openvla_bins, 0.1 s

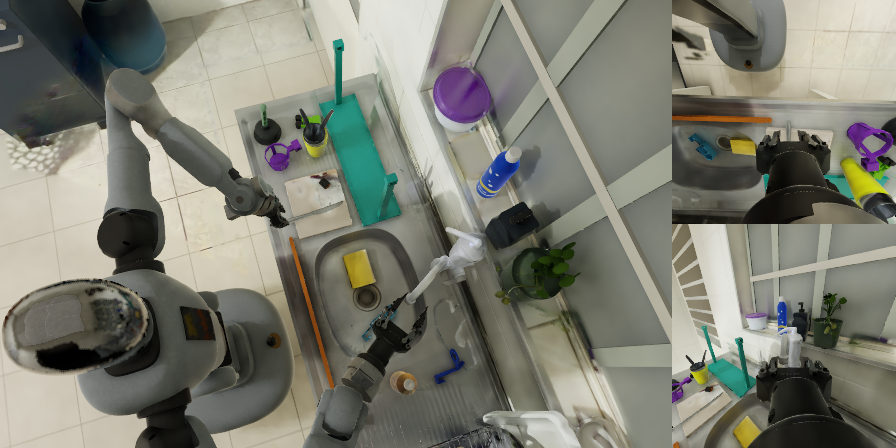R 181 178 1071, 59 -65 47, 79 59 -18, 51. L -156 -18 1450, 24 19 95, -33 -90 27, 41. Camera 1444, 0 -29 -96

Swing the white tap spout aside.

136 132 127 127 124 119 126 128 128 128 128 128 128 99
